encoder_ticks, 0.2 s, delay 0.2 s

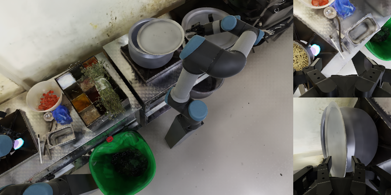R joints -245 -83 102 -68 -39 -49, 461 -694 291, 52 71 -48, -28 -39 -88, 41. L joints -204 -118 117 -90 -91 17, 326 470 320, 1 -2 -100, -66 -75 1, 85. Camera -156 -51 1214, 34 -18 -92, -47 -88 0
-739,1104,3208,1277,1601,1490,41,-274,709,3374,1025,1013,2245,85

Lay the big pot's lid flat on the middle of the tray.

-753,1161,3229,1374,1666,1352,41,-274,709,3374,1025,1013,2245,85
